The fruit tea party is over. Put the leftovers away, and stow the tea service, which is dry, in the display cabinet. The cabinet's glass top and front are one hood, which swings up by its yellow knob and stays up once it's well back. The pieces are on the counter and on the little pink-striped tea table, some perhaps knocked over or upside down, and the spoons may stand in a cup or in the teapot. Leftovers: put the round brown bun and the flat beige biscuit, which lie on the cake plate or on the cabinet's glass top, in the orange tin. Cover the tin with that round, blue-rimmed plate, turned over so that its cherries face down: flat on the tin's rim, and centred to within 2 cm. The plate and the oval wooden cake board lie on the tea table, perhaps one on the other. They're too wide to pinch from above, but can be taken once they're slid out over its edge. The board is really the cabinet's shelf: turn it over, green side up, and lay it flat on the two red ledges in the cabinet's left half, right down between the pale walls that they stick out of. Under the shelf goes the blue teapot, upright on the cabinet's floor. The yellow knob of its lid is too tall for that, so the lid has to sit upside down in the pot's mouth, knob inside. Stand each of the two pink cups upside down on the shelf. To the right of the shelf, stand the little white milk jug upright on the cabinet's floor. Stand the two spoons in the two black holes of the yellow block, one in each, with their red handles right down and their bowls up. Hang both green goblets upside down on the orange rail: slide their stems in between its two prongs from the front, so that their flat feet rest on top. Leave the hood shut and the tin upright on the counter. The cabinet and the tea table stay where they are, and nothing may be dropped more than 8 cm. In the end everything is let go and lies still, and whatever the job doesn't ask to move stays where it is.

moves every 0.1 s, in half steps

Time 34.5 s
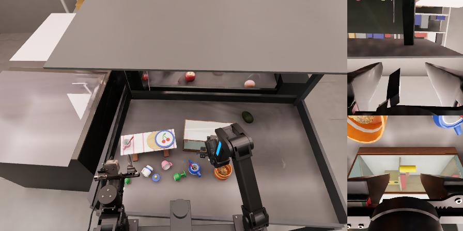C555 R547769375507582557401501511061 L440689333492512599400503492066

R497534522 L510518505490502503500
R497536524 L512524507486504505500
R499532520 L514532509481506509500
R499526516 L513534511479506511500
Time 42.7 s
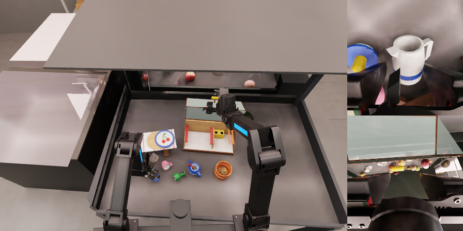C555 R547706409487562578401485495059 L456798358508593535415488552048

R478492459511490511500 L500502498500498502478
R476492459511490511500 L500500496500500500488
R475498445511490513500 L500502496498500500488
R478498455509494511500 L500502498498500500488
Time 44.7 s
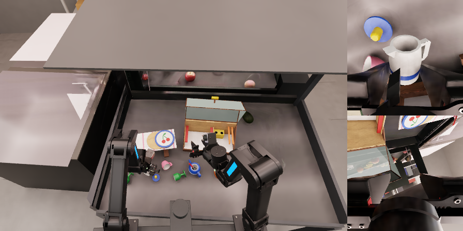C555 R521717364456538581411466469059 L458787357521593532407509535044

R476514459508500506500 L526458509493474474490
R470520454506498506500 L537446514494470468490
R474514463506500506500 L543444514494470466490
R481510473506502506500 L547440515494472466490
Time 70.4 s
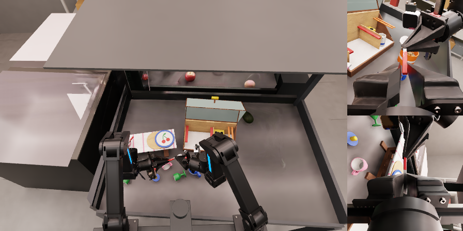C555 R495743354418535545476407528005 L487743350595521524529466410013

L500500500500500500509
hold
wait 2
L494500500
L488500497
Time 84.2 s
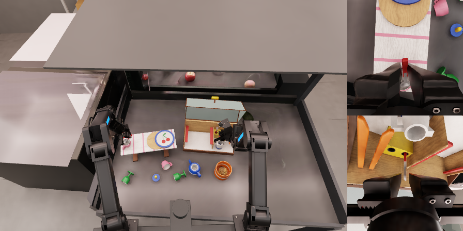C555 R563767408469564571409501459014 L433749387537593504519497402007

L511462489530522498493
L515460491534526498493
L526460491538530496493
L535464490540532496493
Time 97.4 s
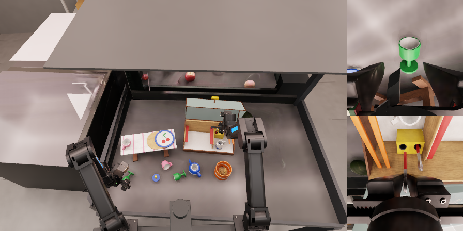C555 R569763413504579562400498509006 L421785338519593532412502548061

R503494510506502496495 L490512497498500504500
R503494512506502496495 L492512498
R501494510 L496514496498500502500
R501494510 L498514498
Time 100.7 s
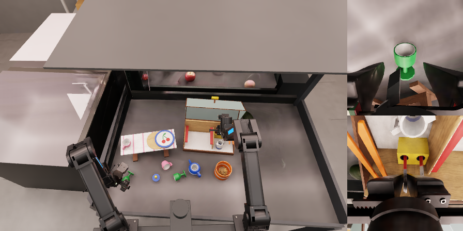C555 R569772414509579561401504510007 L420788338517593531412500548061

R498502498500498500510
R498502498500500500507
R498504496
R500504496
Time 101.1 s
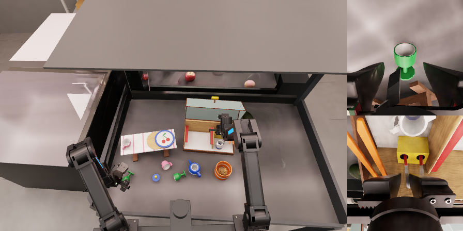C555 R569772414509578561401504509015 L420788338517593531412500548061

R500504496
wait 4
R500496496 L502506502
R498490492 L504510504502500502500
R499478486 L506516508
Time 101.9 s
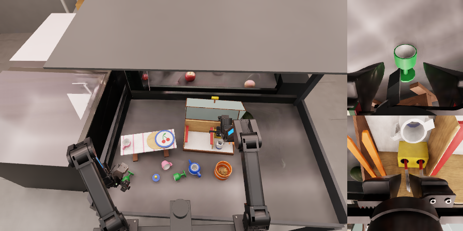C555 R569773412509579560401505509015 L420790338517593531412500548061

R497464486 L505518514504500504500
R497458484502498502500 L505520516504498506500
R497456480 L503518516504496508500
R493464480501490512500 L503520516504496506500
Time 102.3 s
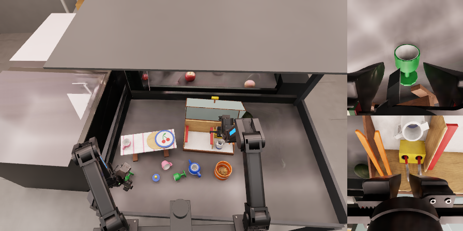C555 R568766407508579560400504508015 L422793340515593533412497548061

R491472481503484520500 L501520516502498506500
R485478477503480526500 L499522514
R477476473503478526500 L499524512
R464474468503476526500 L498522508
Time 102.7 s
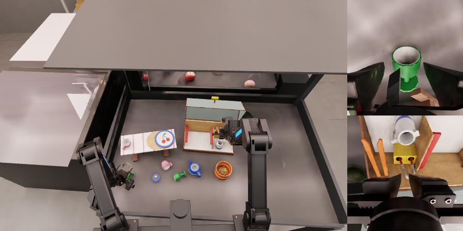C555 R566763401490579560401489498015 L423798342514593533412496548061

R460472464503476526500 L498516506
R456472458503478526540 L498508506
R456472454503478526540 L498502504
R453474451503478524534 L496500502502498502466
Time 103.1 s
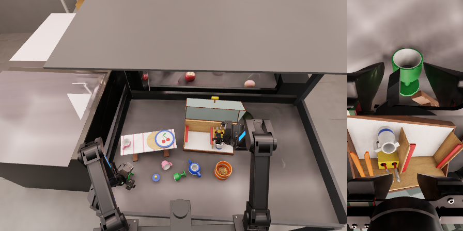C555 R558759392470576557405473486052 L423799343514593534412496548055

R449474449503478524515 L494500502502498502466
R447474447503478524506 L496500500500498502479
R443472447503476526500 L498500500500500502488
R460478468503482518500 L496500500500500502488
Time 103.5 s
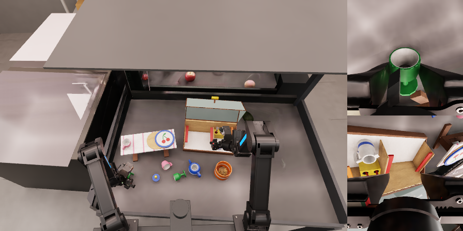C555 R550756382453571552412460475062 L423799343514593534412495548040

R460478466503484518500 L496500500500498502488
R454478456503482520500
R462480466503486516500
R460480466503486518500 L498494500
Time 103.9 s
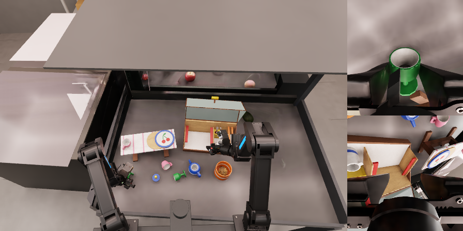C555 R543754374442566548419452468062 L423799343513593534412495547040

R454476458503482522500 L498486498
R460480466501484518500 L500488500
R460480466501484518500 L502476504
R454480458501484522500 L502464504
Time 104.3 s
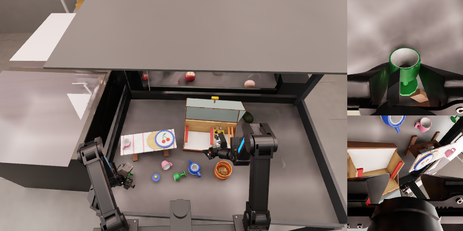C555 R536752367431559542427444460062 L422796342512594533412495547040

R447480451501480526500 L524450503503504490490
R450482455501480524500 L546446500501508482490
R464484470501486518500 L550458499501508480490
R469486474501488518500 L558462499501510476490
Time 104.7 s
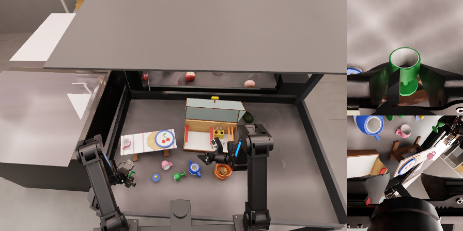C555 R528750360421550535439435454062 L428788342520592533413501550040

R471488476501486518500 L566462496501510474490
R467488472501484518500 L578456498502512470490
R469486474501484518500 L580458498502514468490
R469486478501484520500 L580458496502514468490
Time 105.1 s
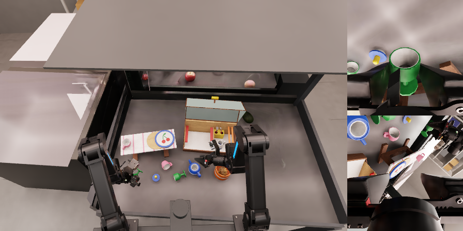C555 R523749355414542528450430450062 L441782341537588531418514556040

R473488481499486520500 L578460496500512468490
R475490485501486518500 L580460496500512468490
R479490489501486516500 L580460498502512468490
R480490491501486516500 L578460496502512468490
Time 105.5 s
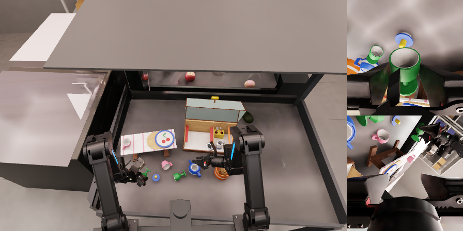C555 R519749353408533522460425447062 L455775340554580528426528562040

R484490493499488514500 L578460498502512468490
R488492493499490512500 L580458500500512466490
R490492495499492510500 L576460500502512468490
R492492496500494508500 L576460500502512468490
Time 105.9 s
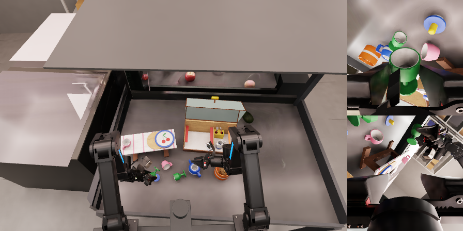C555 R518749353406528518467423445062 L468770339569569523437541566040

R494492496500496506500 L578460504502514466490
R496492496502496504500 L574462504502512468490
R496494498 L572464504502512468490
R496494498 L576464502502514466490
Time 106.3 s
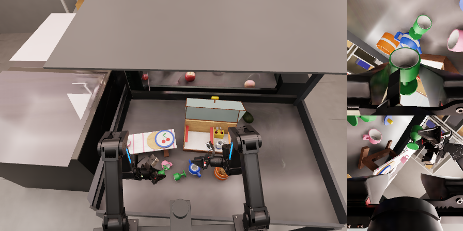C555 R517748353405527517468423445062 L481764340581556518450550571040

R498494498 L570466502502512468490
R498494498 L572468506502512468490
L574468510502514468490
L566468509502514470490
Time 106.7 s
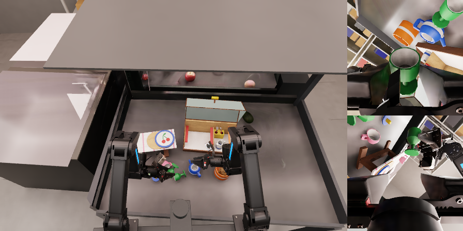C555 R517748352405526516470423444062 L494760341591541511465557574040

L555474511501512472490
L547480513499510476490
L541482512501510478490
L534482510501508482490
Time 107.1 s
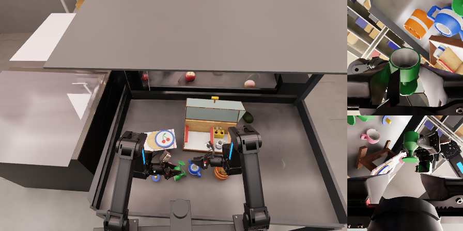C555 R517748352405526516470423444062 L502758343595529507476561575040

L523490511501506486490
L517494513501506488490
L513496513503506490490
L511496511502506492490
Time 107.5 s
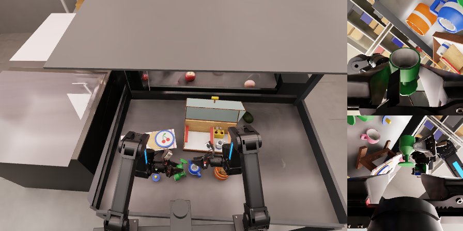C555 R517748352405526516470423444062 L505758346597524505481562576040

L510496507502504494490
L504498506500504494490
L500498508
L498498506
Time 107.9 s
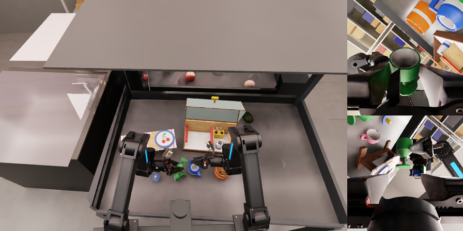C555 R517748352405526516470423444062 L505759348597522504482563576040

hold
L500496498
L502496496
L502494498
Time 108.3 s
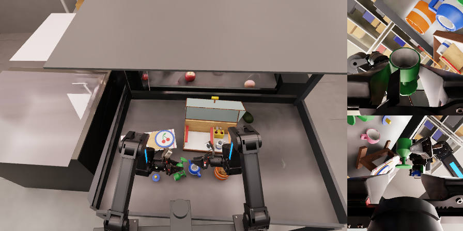C555 R517748352405526516470423444062 L505759348598522504483563575040

L502496498
hold
hold
hold
R494502502
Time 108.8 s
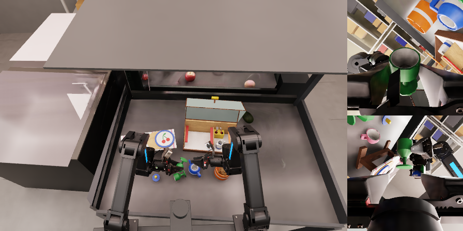C555 R517748352405526516470423444062 L505758348598521503484563576040

R488504501
R478508505498500502500
R471512511496500502500
R467512512
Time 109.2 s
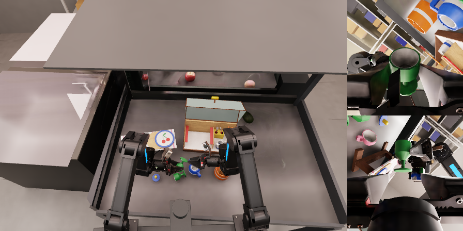C555 R512749352404524513472422444062 L505758348598521503484563576040

R471510512
R477508511496504500500
R489506509
R492506508
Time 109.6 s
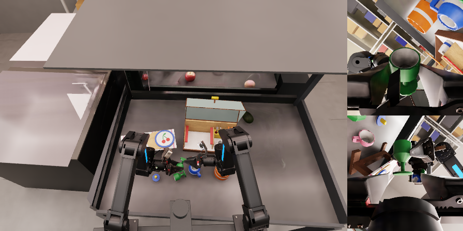C555 R508750353404524513473421446062 L505758348598521503484563576040

R490506507
R485506509
R485506509
R490506507
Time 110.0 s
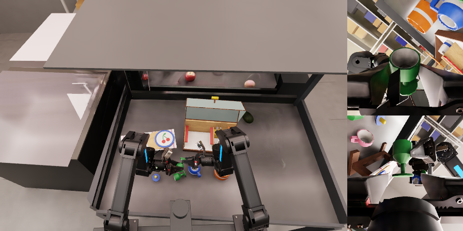C555 R505750353404524513473421446062 L505758348598521503484563576040

R494506506
R496504508
R496504506
R498504506
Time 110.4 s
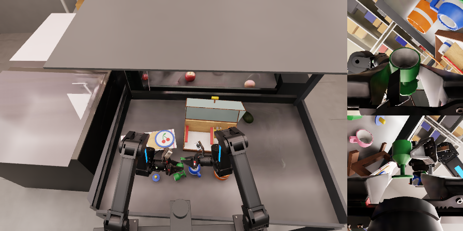C555 R504751353404524513473421446062 L505758348598521503484563576040

R502504506500502500465
R502502506500502500465
R502502504500502498478
R500500502502500500487
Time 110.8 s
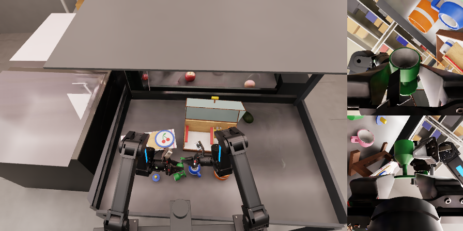C555 R504751354404525514472421446042 L505758347598520503485563576040

R500500502502500500487
R500500502502500500487
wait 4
L500502502500498502514
L500502502500498502512
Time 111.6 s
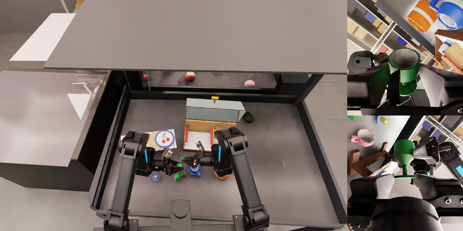C555 R504751354404524514472421445042 L505759348598521504483562576046

L500500500500498500508
L500496496
L500496498
hold
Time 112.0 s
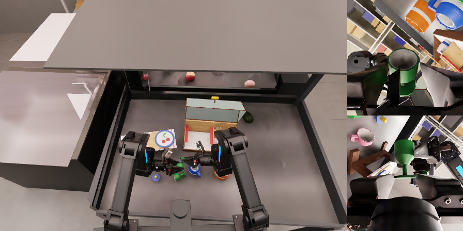C555 R504751354404524514472421445042 L505759348598522505483562576050

L492496496
L486496497
R512504505500504496490 L474494499
R522506509500508494490 L466490500
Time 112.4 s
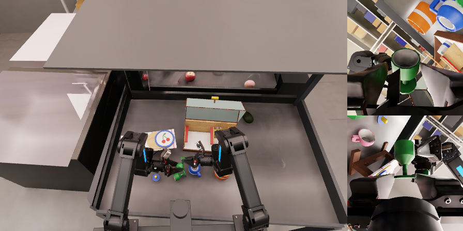C555 R505752354404525515471422445042 L502758347598521504483563576050

R545508518505516486490 L460488500
R561512523509520482490 L460488498
R573514528511522479490 L474498497504502504500
R575516526511522479490 L488508495506502506500
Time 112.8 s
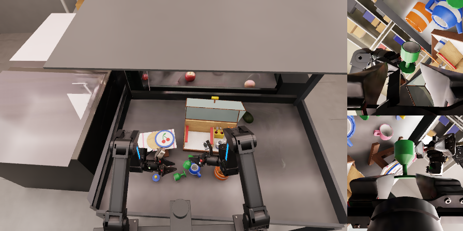C555 R517754359411535528455428447042 L496758347597522504482563576050

R567512522511520481490 L496512498508502508500
R567512520511520481490 L500522500511500513500
R571512522511518481490 L502532500513500519500
R571512524511518481490 L506534498515500521500
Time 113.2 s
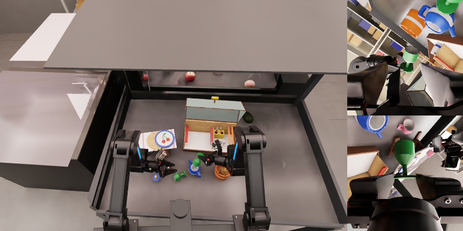C555 R530756363420543542440438449042 L496761347595530505478557579050

R573510522509520480490 L504538496513500521500
R573510520509520478490 L502540496515500521500
R571510522509520480490 L500538498515500521500
R571512522511520481490 L498538498515500521511
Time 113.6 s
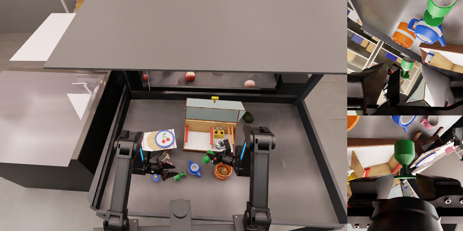C555 R544758367432549554427449454042 L497768346591541508472547584052

R573512522511520479490 L498538500515500521511
R567510522509518480490 L498534500515500519507
R567510524509520480490 L496534498515500521500
R571512526511522479490 L494536498517500523500
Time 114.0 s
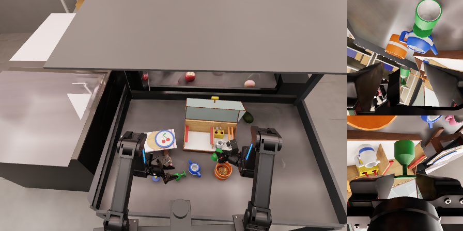C555 R557760371446553565416462462042 L496775345585551511467536587061

R563510523511518481490 L494532500513500521500
R563510525513520479490 L494532500515502523500
R561512527513522479490 L492534500517502523500
R549508523511520483490 L492528500513502519500
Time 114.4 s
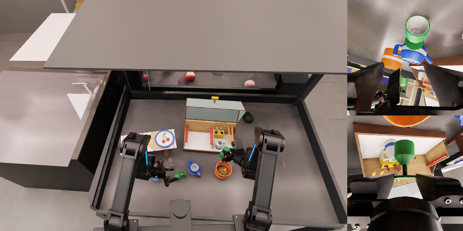C555 R568763375462555575407475471042 L495781344578561515464524590061

R541508522511518483490 L490526499513500519500
R535508524511518483490 L490524501513500519500
R533510522509518482490 L492524500513502519500
R521504515507512488490 L494516502509502513500
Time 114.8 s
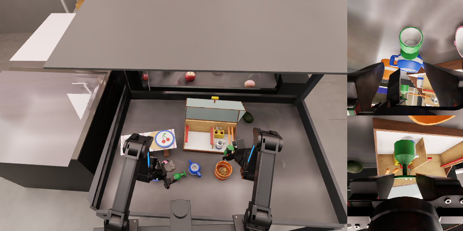C555 R574766379476554580403487480042 L494785344571568519463514592061

R517504513507512490490 L492514500509502511500
R513504515507512490490 L492514500507500512500
R513506515507512490490 L492514500507500512500
R513504515509512490490 L492514500507502512500
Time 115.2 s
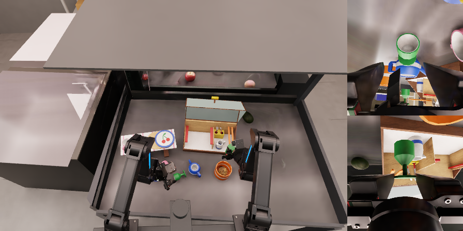C555 R576767381484553583401494485042 L493787344567572521463507592061

R511502511506510492490 L492512500508502508500
R507502510506510494490 L492512500507502510500
R507502512506510494490 L492512500509500513500
R506502508504508494490 L494510500507500510500
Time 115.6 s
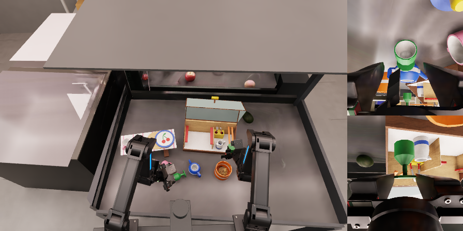C555 R577769383491551585401499490042 L492789344562575524463501593061

R504498504502506498490 L496506500504500506500
R502496502 L498502502
hold
R502498502
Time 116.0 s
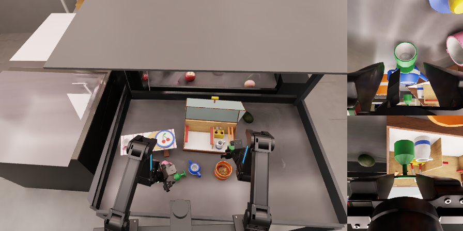C555 R577769383492551586400500491042 L491790344561575524463500593061

R502498502
hold
hold
hold
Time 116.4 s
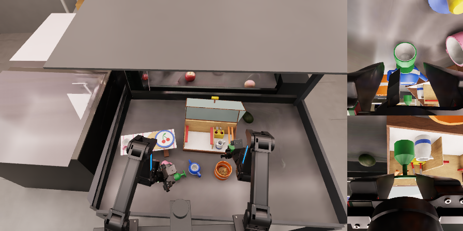C555 R577768383493550586400500492042 L491790344561576525463499593061

hold
R502500504
R504500508
R505502510498500502490
R505504510494502504490
